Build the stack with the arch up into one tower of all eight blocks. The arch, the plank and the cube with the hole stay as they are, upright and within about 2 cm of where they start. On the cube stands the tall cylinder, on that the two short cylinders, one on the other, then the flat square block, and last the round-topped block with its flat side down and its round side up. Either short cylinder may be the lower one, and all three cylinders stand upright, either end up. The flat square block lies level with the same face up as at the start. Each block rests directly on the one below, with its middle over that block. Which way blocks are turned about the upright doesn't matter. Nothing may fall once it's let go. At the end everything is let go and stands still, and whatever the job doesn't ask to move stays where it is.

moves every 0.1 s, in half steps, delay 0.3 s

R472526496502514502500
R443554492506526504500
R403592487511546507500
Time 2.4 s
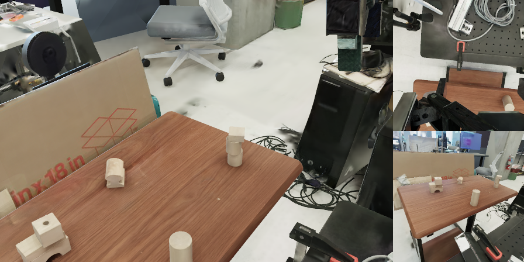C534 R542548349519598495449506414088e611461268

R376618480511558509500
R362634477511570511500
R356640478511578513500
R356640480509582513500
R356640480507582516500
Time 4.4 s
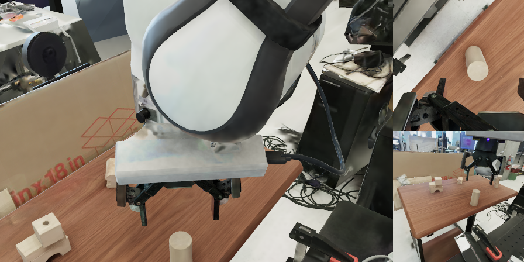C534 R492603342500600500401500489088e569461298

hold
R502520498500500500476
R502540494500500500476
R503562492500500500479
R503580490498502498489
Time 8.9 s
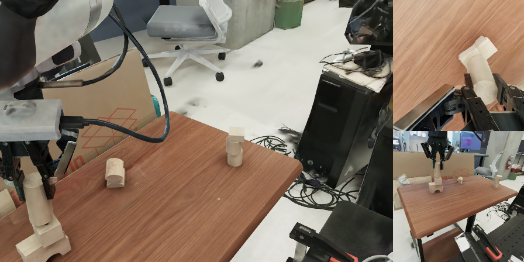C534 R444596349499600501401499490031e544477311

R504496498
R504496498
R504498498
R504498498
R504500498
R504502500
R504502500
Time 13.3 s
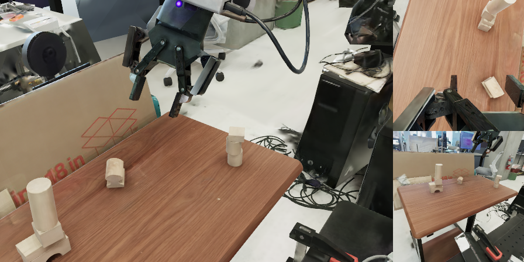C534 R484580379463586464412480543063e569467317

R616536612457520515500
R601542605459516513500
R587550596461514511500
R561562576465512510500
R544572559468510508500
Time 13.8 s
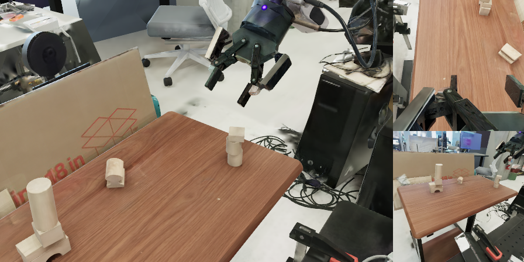C534 R511585397448569450424488564063e575475332

R521580539476506504500
R506584524482502501500
R497558514488500499500
R495530510494498498500
R497508510
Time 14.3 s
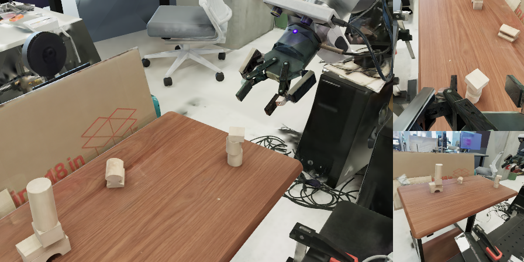C534 R522597407439555443430497572063e579491348

R499494510
R501492508
R500496504
hold
R502504500
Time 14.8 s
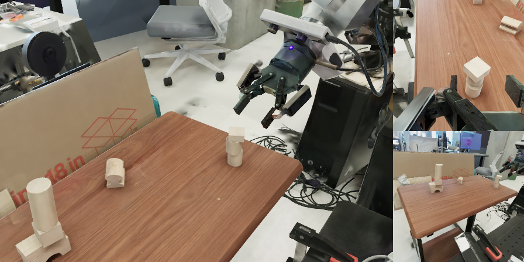C534 R522603408439553441430498572063e579497353

R504506500
R504506500
R504504500
R504502500
hold
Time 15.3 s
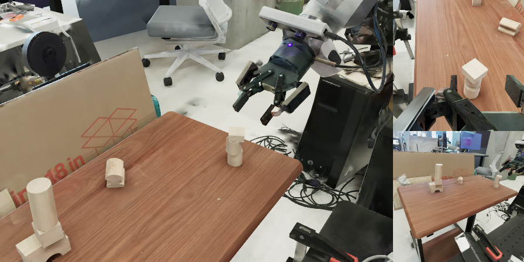C534 R521602409439552441430499572063e579497353

hold
hold
hold
hold
hold
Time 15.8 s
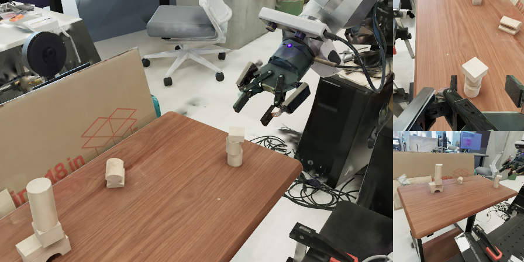C534 R522603409439553441430500571063e578498353

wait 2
R491526489
R481552479
R472582470
R464604466
R464596470
R468580478504502504500
R477548492504504506500
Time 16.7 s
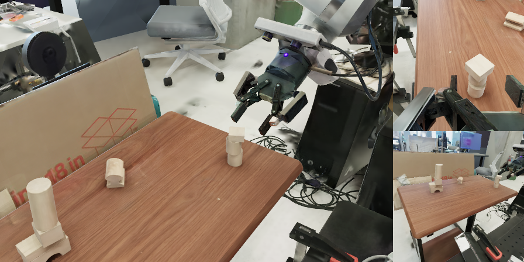C534 R520609406441553439429502571063e577500354

R484522501505506508500
R486506507507506508500
R487500511507506508500
R489502509507506508460
R487502509507506508460
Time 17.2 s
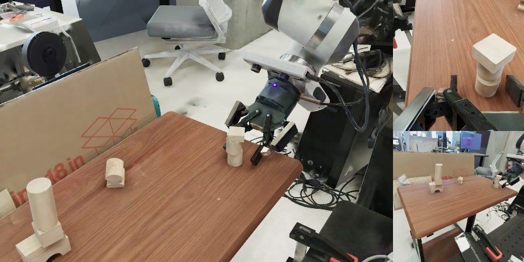C534 R517621401443553437428505569063e574505356

R490502505505504508460
R492502503504504506460
R492502503502504506460
R494502500502504506470
R494484494502502504473
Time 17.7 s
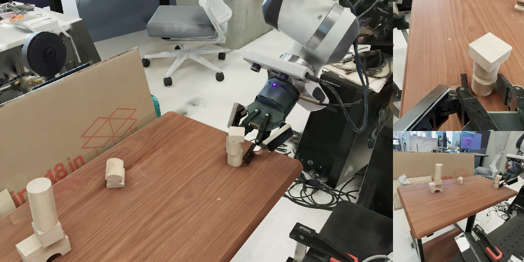C534 R516621402442554439429503570035e574505356

R493466492500502502473
R472434474500500500473
R449406457
R423384435500498498490
R406374418500496496490
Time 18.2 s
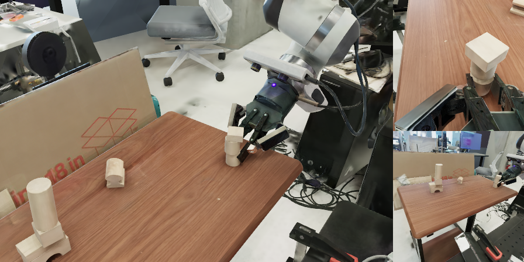C534 R515620403439552440430500571027e574504355

R397376405501496492490
R395380399501496492490
R401386401501498492490
R407392406499498492490
R412404410500498494490
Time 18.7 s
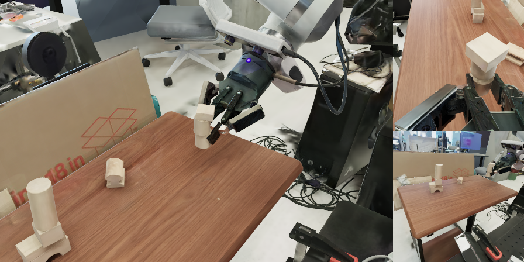C534 R498601392440551438427497568027e571491347

R412416414500498494490
R408434414500498494490
R404448412500498494490
R393466407500498494490
R387476404498496494490
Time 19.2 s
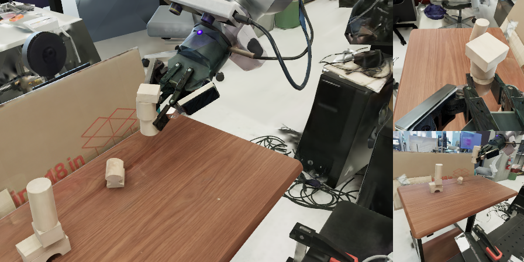C534 R478584375443552436424497565027e566480334

R383490404498498494490
R383498408498498496490
R405512428
R424526447498500496490
R454534475
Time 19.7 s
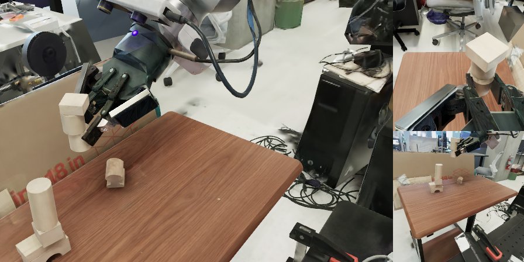C534 R456579357446553434422496562027e560477328

R472538496
R482524507
R485510511
R485500511
R485494511
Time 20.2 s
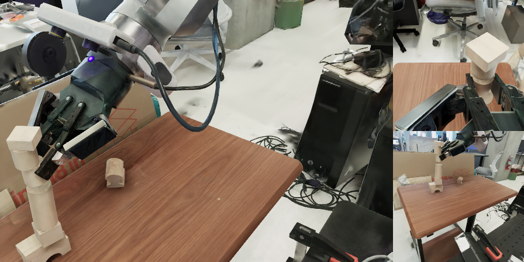C534 R446585347447554434421497561027e555479326

R487492509
R488494507
R492498503
R496500498
hold
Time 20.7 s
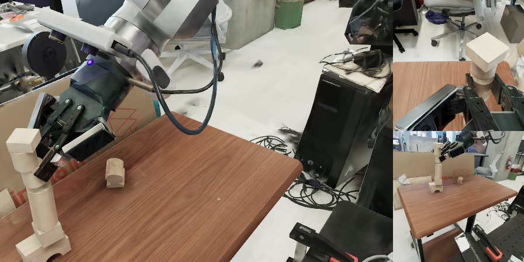C534 R445585348446553435421497562027e554480327

R502500496
R504498498
R504496500
R504496500
hold
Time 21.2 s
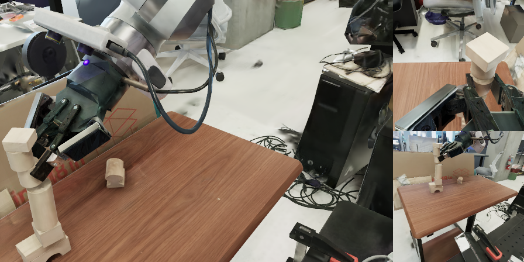C534 R444586348447553434422498562027e553481328

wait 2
R504506498500500498490
R506512498498500496490
R508514497
R508516497
R506514498
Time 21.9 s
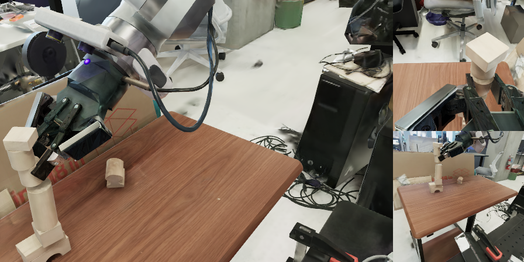C534 R444585349447553434422499562027e553481328

R506510498
R504508498
R504506498
R504506498
R504506500
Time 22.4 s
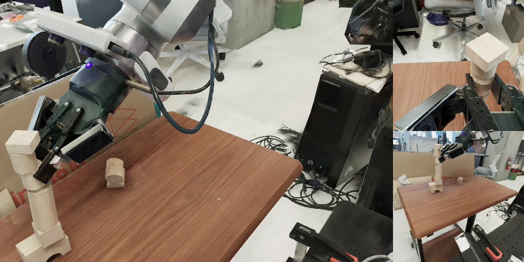C534 R445587348447552433422500562027e553482328

R504506500502498500537
R504506500502498500537
R517488517502498500536
R530470534502498500527
R537440542502498500518
R537410544502500500509
R535412538508498499500
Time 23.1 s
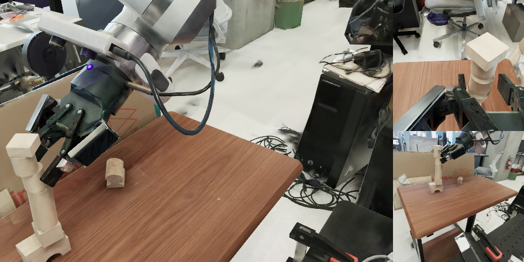C534 R445587349448553433422501562050e553482328

R534428532516494499500
R549480541540484495500
R564526554560474492500
R567566572581460488500
R564588580593450486500
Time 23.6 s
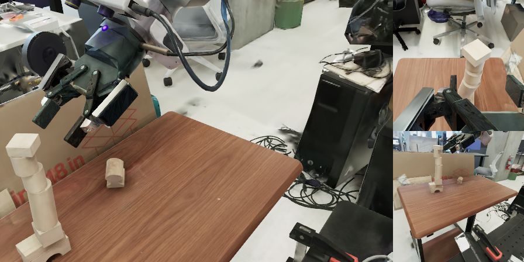C534 R451577357449556435420497560064e556478327

R544598585597438479500
R526600590597432475500
R503602600586430472500
R481608610576430471500
R475602598556444474500
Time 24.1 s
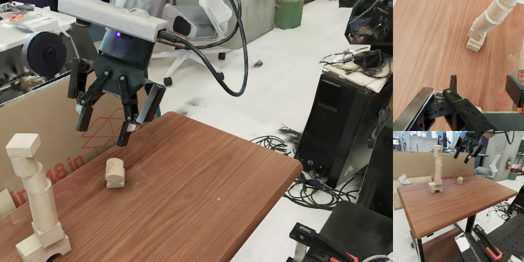C534 R463590372473588461406485530064e555477323

R470594586541458481500
R474562560523474490500
R479534542514484497500
R482510527508490499500
R485496519506492502500
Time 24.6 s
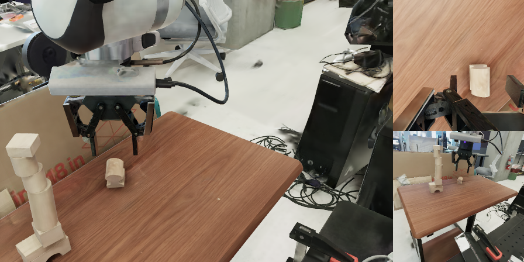C534 R463608386499600495400499491064e544484322

R487494513504492502500
R489498509502494502500
R492500507502494502500
R494504504
R496504502
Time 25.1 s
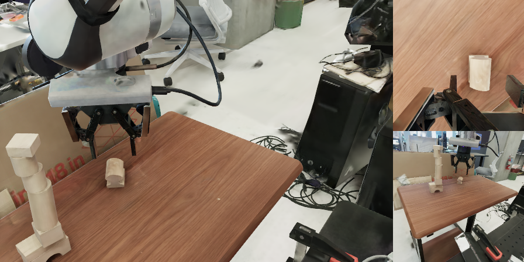C534 R461610390501600499401501488064e541488323

R496504502
hold
hold
hold
hold
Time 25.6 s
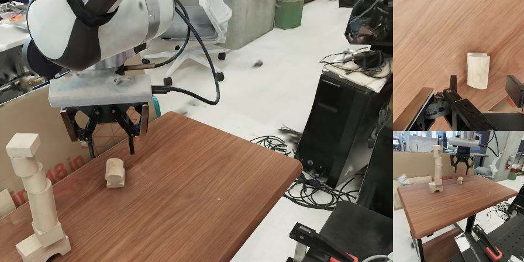C534 R460611390501600500401501485064e540488323

hold
R500528498
R500554498
R500570498
R500574498
R498550500
R496526500
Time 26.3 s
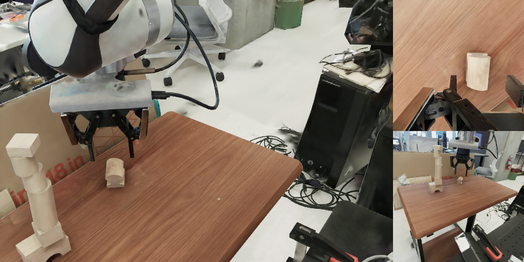C534 R460614391500600500401500485064e539489324

R496504500
R496494500
R498494500498502502460
R500498498498502500460
R502500496498502500460
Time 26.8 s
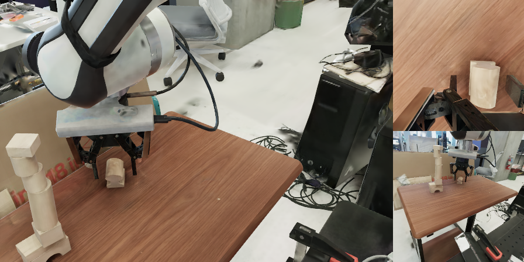C534 R460622391501600500401501485064e537494325

R502500496498502500460
R502500496498502500460
R502500496498502500468
R502480494498502500469
R502458494498502500469
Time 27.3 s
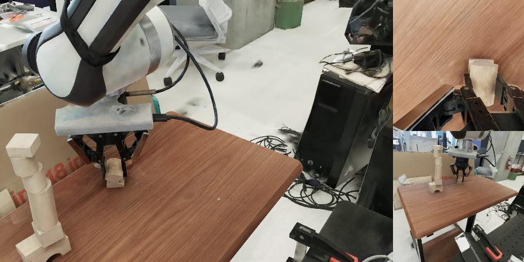C534 R460622391500600501401500485032e537494325

R499412484
R498368472
R497328458
R496306446
R500300442
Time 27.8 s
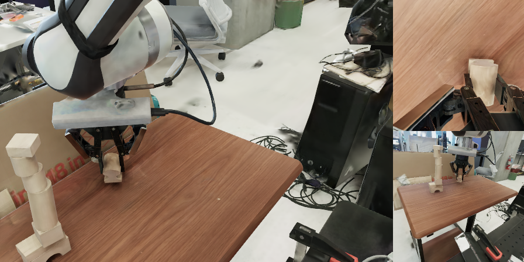C534 R459617392500600501401500485032e538492324

R504306440
R506332441
R504356444
R497386434500504498490
R491406424
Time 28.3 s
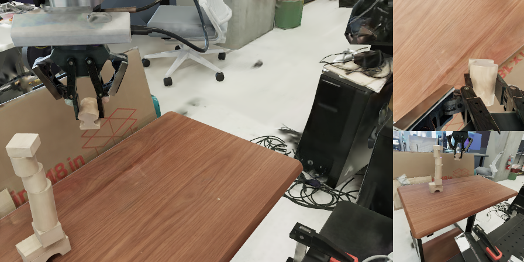C534 R455583385499600500401499484032e546479316

R486432409
R481450399
R476472381502506496490
R475490369502506496490
R482512381502504496490
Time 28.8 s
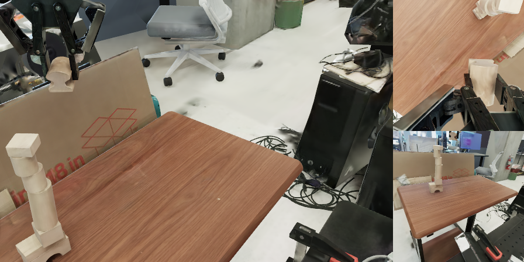C534 R450563372497600500401497484032e551472308

R491526398
R502534440
R510536471502506500490
R516524493502506502490
R514512501502506502490
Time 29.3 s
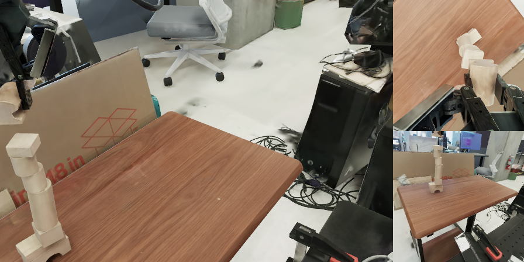C534 R443564350499600499401499484032e550470303

R512504501
R512498501
R510498501
R512498501
R512496501
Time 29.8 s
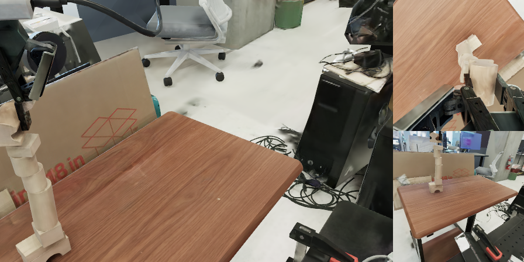C534 R443568348499600499401499484032e550470302

R512496501
R508494501
R504496500
hold
hold
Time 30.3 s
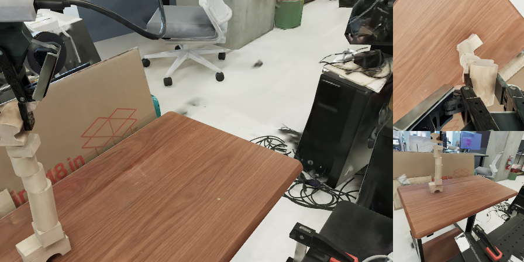C534 R444568348498600500401498486032e551469302

R498502500
R496502500
R496502500
R496502500
R496502500
R496502500
R496502500
R498510500500498498490
R500516500500498496490
R500520500
R500520500
R498514500
